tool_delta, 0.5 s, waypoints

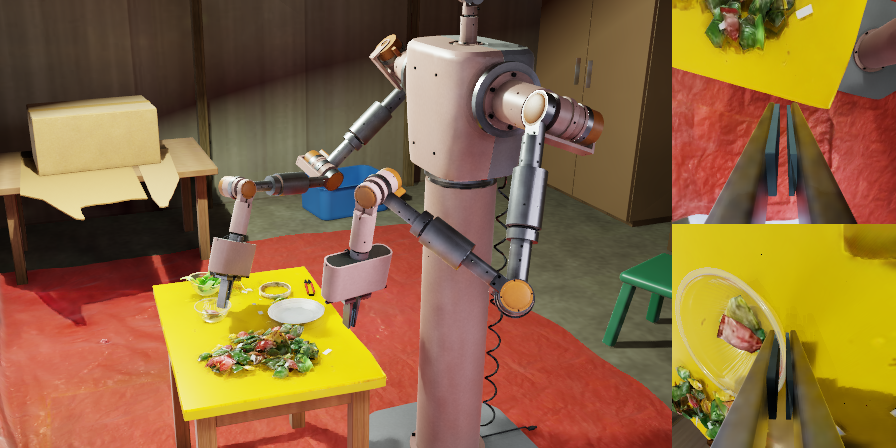R -283 867 1801, -20 91 -35, 46 41 79, 3. L 27 744 1464, -11 98 17, 84 0 54, 4. Camera 893, 0 34 94, 100 0 0

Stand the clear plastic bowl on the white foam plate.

R481496462500500500497 L500500500500500500499
